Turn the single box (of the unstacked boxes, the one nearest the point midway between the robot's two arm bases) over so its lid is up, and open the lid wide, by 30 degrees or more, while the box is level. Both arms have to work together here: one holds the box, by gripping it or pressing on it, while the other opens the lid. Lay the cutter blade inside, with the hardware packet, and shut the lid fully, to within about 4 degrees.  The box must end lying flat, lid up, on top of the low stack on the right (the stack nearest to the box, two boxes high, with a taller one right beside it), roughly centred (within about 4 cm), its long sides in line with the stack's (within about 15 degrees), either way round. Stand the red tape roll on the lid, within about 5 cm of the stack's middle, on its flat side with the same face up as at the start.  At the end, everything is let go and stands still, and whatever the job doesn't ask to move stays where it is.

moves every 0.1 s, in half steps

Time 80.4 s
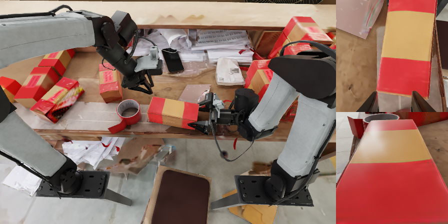C556 R518630329405523520522503598078 L483605340554584496492501400030

R500460498 L440476478492526485500
R498450498 L431466481491526481500
R499458496 L444464490496522482500
R506444497502502502490 L475474483496518486500
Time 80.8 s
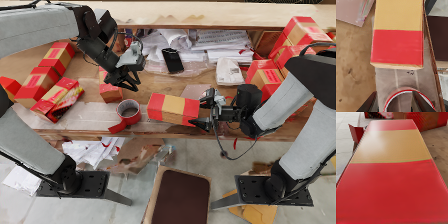C556 R518624330405523521522502598078 L472602341557582492485500401030

R512426500500506502490 L499486480494514489500
R512432500502506502490 L509494481495510491500
R527436506500518502490 L508494487495508491500
R544450514494532501490 L509494491495506493500
